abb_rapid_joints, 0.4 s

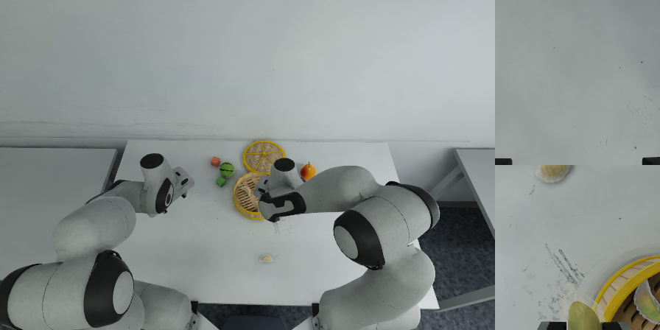R joints 2 9 25 -144 -1 149 -82, 400 -86 125, -7 3 -100, 44 90 -1, 20. L joints -11 -20 13 -159 7 139 -4, 372 313 212, 0 0 -100, 72 -69 0, 78. Camera -115 1 1185, 56 3 -83, 2 -100 -2
T_ROB_R: MoveAbsJ [2.0,8.7,24.9,-144.3,-0.9,149.1,-81.7], vmax, fine, tool0;
T_ROB_R: g_MoveTo 19.9;
T_ROB_L: MoveAbsJ [-10.7,-20.1,13.3,-159.1,6.7,139.4,-4.3], vmax, fine, tool0;
T_ROB_L: g_MoveTo 78.0;

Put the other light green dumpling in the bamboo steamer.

T_ROB_R: MoveAbsJ [9.3,20.1,22.2,-130.5,-8.1,146.8,-63.7], vmax, fine, tool0;
T_ROB_R: g_MoveTo 15.5;
